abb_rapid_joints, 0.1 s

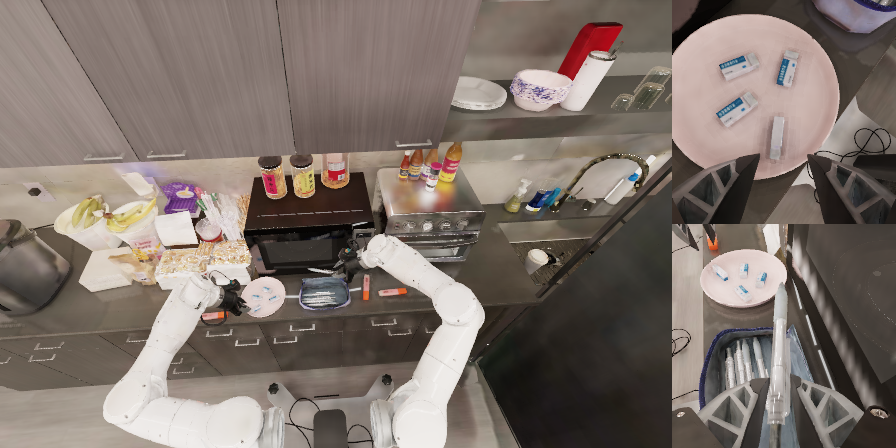R joints 28 -55 -42 -79 86 13 46, 526 -40 162, 16 69 -70, 97 -22 0, 13. L joints 22 -15 -22 -90 -36 47 -64, 450 308 77, 22 -42 -88, -78 -61 10, 35. Camera -96 -18 1129, 67 -4 -74, -6 -100 -1
T_ROB_R: MoveAbsJ [28.4,-54.5,-42.2,-78.8,85.6,12.7,45.9], vmax, fine, tool0;
T_ROB_R: g_MoveTo 13.0;
T_ROB_L: MoveAbsJ [21.7,-14.9,-21.6,-90.3,-36.4,47.3,-63.9], vmax, fine, tool0;
T_ROB_L: g_MoveTo 34.5;

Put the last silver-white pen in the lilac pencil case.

T_ROB_R: MoveAbsJ [18.6,-62.1,-42.2,-67.4,81.5,2.7,52.7], vmax, fine, tool0;
T_ROB_R: g_MoveTo 0.0;
T_ROB_L: MoveAbsJ [21.5,-14.8,-22.0,-90.3,-36.4,47.3,-63.8], vmax, fine, tool0;
T_ROB_L: g_MoveTo 35.9;
